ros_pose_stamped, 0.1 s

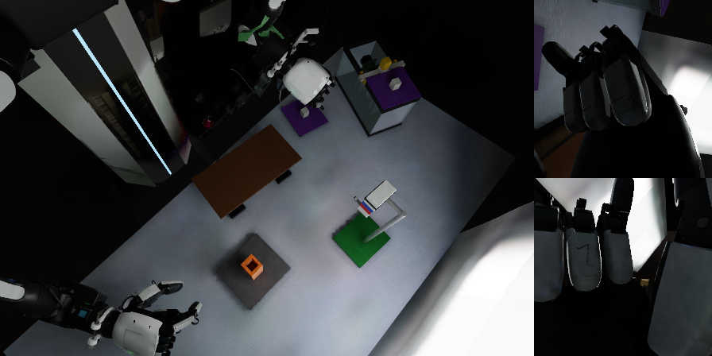R 410 -165 87, -8 99 -12, -98 -10 -18, 44, tips 39 102 69, 40 34 75, 23 74 8, 39 72 -5, 53 72 -17. L 209 398 81, 4 5 -100, 100 5 4, 36, tips 30 -103 73, 31 -42 75, 19 -74 9, 32 -73 -5, 47 -73 -20. Camera 541 -50 857, -27 23 -93, 65 76 0
right_pose: {position: {x: 0.4104, y: -0.1649, z: 0.0869}, orientation: {x: -0.595, y: 0.456, z: 0.442, w: 0.492}}
right_gripper: {position: 0.0444}
right_thumb: {thumb_x: 0.0388, thumb_y: 0.1021, thumb_z: 0.0687}
right_index: {index_x: 0.0398, index_y: 0.0336, index_z: 0.0748}
right_middle: {middle_x: 0.0234, middle_y: 0.0738, middle_z: 0.0082}
right_ring: {ring_x: 0.0387, ring_y: 0.0718, ring_z: -0.0049}
right_little: {little_x: 0.0528, little_y: 0.0724, little_z: -0.0167}
left_pose: {position: {x: 0.2085, y: 0.3977, z: 0.0805}, orientation: {x: -0.689, y: -0.724, z: -0.029, w: 0.002}}
left_gripper: {position: 0.0356}
left_thumb: {thumb_x: 0.0296, thumb_y: -0.1031, thumb_z: 0.0725}
left_index: {index_x: 0.0308, index_y: -0.0417, index_z: 0.0752}
left_middle: {middle_x: 0.0195, middle_y: -0.0738, middle_z: 0.0088}
left_ring: {ring_x: 0.0320, ring_y: -0.0728, ring_z: -0.0048}
left_little: {little_x: 0.0473, little_y: -0.0727, little_z: -0.0199}

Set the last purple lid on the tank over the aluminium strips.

right_pose: {position: {x: 0.4104, y: -0.1649, z: 0.0870}, orientation: {x: -0.596, y: 0.455, z: 0.442, w: 0.492}}
right_gripper: {position: 0.0502}
right_thumb: {thumb_x: 0.0388, thumb_y: 0.1020, thumb_z: 0.0687}
right_index: {index_x: 0.0398, index_y: 0.0339, index_z: 0.0747}
left_pose: {position: {x: 0.2059, y: 0.3929, z: 0.0732}, orientation: {x: -0.699, y: -0.715, z: -0.011, w: -0.002}}
left_gripper: {position: 0.0418}
left_index: {index_x: 0.0308, index_y: -0.0418, index_z: 0.0752}
